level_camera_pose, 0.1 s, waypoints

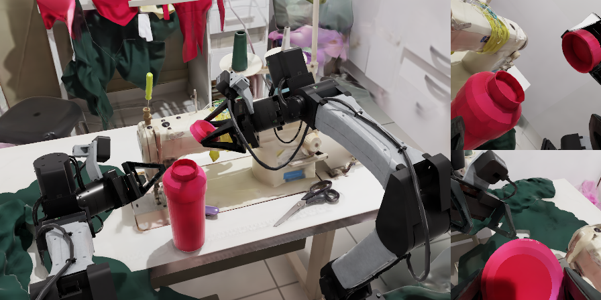R -30 564 758, -94 35 1, 0 -2 100, 59. L -146 631 708, 76 8 64, 49 -72 -50, 98. Camera 888, 0 63 78, 100 0 0
R493641440406535501500498600059 L463658427576508564549428450098

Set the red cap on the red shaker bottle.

R493642442410543498492489599018 L463665428574511566558442443098
